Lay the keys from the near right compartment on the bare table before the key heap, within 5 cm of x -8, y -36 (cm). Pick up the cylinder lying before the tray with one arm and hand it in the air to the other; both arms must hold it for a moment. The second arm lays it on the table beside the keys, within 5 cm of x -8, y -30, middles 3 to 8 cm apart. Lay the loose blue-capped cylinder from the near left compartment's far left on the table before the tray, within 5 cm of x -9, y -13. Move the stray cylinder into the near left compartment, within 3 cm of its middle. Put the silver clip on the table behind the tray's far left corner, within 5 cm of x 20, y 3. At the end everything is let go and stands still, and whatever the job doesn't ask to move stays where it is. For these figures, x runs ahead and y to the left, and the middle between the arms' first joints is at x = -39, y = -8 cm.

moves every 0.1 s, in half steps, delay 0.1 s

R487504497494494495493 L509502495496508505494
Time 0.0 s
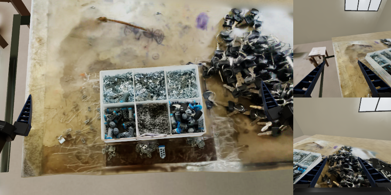C572 R578669317472526592596498530101e579694211 L417670309519526595598500480101e407685190

R474508494487490487493 L517502491491518511493
R459508493482486481490e571470508 L523506487488524516490
R452508493479482478494e587460513 L526504487486528517493
R450516489476480476491 L528504484485530519491
R449512490477480477493 L528504484487530520493
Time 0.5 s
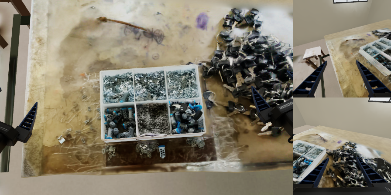C572 R569672315466546582590491542087e592687215 L424671306535539585590509458087e399678193

R448508492479480475490e569440548 L530504485487530520491
R449508493477480477493e585418544 L531506484484530520493
R452514490476478476491 L531506484484532520490
R453514491477480474494 L531506484485532519493
R451512491477480474490e550392563 L530504485485530519491e458422530
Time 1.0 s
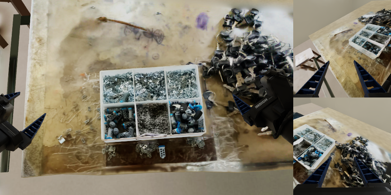C572 R556675312465568564579485559073e606669228 L432672301548556567573516433073e389665201

R452512490477480474493e536388564 L531504484485530519494e459412529
R455510492479482475490 L528506484485530522491
R454508494477480477494 L530506485485530519493
R452508493477480477491e484398572 L531504484485532519490e487422548
R457506494479482475493e472398567 L531504484485532519493e491418547
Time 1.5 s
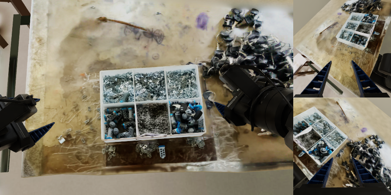C572 R543679309470586541564486576059e608646245 L440674296554572543548516414059e384649212

R457506494479482475490 L527504486485530522491
R454506494477482477493 L528504484485530522494
R451506494477480477490 L530500485487532520490
R454506497480480477493 L532500485486532517493e523460561
R472500500488488486500 L522500492493518509500e511456532
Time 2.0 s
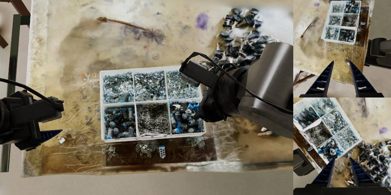C572 R532683306484597518548492588044e596627259 L448675292549585519520510403045e386637226

R476500498490492487494 L512500494493514509494
R475504496487490487494e449456523 L516502492491518511494
R473504496488488486500 L520500491491518511500
R484502500493494489500 L512500494494512508500
R486502499493494492500 L507502495497510508500
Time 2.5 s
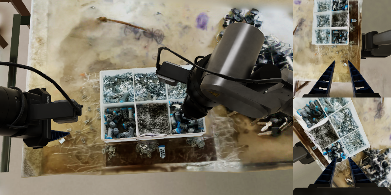C572 R526683305493599508540496592038e584618265 L452676290543590507507505400039e390630234

R488502498493494492500e468474508 L507502495495510506500
R488502498495496493500 L507500495495508506500
R490502500495496493500 L504500495496508505500
R488502498494496495500 L504500495496508505500
R488502498495496493500e469474504 L504500495496506505500
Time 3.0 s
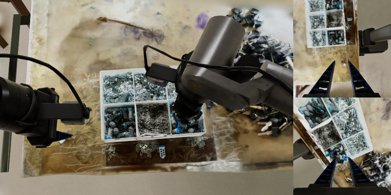C572 R523684304497600501536500593038e577614267 L453676289539592501499501400039e392626237

R493502499497496495500e474470500 L505500497498506506500
hold
hold
hold
hold
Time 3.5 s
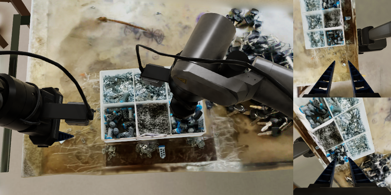C572 R522684304500600500534500594038e573611268 L454676289537593499497500400039e394623239

R500516500 L504502495502510501500
R498532499 L509504492503520502500
R501546498 L516504487505530507500
R501548498e494498501 L518504484507532508500
R502534497e491486498 L513502490505522504500
R506520499 L512504489503524505500
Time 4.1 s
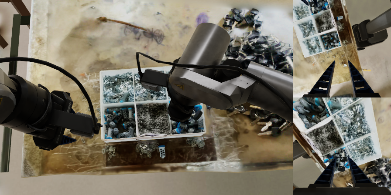C572 R521694304499600500535501594038e573613268 L457677286533594496475504403039e396621241

R502518501 L517506485507530508500e513476510
R501514498 L514504488505522504500e509474505
R502508497e492486497 L511502493505518504500
Re491478495 L508502493506520505500
L512502492505522504500
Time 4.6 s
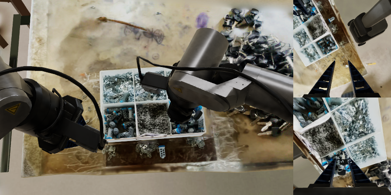C572 R521696304499600500535500594038e572611268 L460678284527596493455507411039e398617242

L508502493502514504500e509476502
R500500500500500500462 L508502493502514504500e510470500
R500500500500500500462 L508500496505516504500
R500500500500500500476 L509502495506516502500
R500500500500500500478e494490498 L509502495504514501500
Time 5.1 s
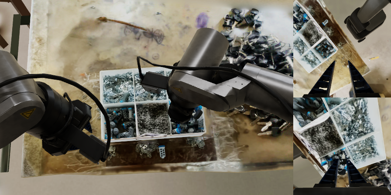C572 R522696304500600500535500594022e571609267 L462679282523597492443507418039e400613243

R500500500500500500478e494490498 L507502498502508501500e506482499
R502500501500500500478 L504500501e506482499
hold
hold
hold
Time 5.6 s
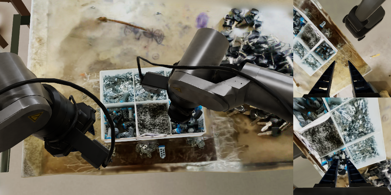C572 R522696304499600500534500594022e572607267 L463679281522597492440507420039e402611245

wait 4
R501474498 L516502500503510502500
R501448498 L532504498505520504500
R515438494501504498490 L548508495506530505500
R531446484503506500490 L553512494507536508500e546480532
R551468471502510501490 L552512493507536508500e552472531
R560486466500512500490 L549508496507532508500
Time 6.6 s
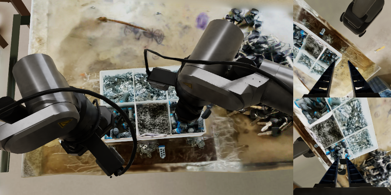C572 R528685301499600500539500592022e577603263 L473681281516598492422508438039e409610250

R548496475500510500490 L537506496505524507500
R548504475501510498490 L534506496503522505495
R558508469501512498490 L532508498505524507495e543476514
R563512466500512500490 L535508497505526507500e547470512
R562512467500512500490 L537506499505524507500
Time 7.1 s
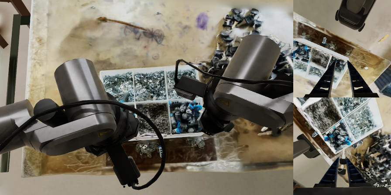C572 R542686293500600500548500588022e591601256 L483682280510599494410506457035e419606255

R564512464500512500490 L538506497505524507500
R561512465500512500490 L538506497505526507500
R560516466500514500490e554518461 L539508496505526507500
R563520466498514499490e552522457 L542508495505528507500e552484508
R553518468498510499490 L537506496505524507500e547482505
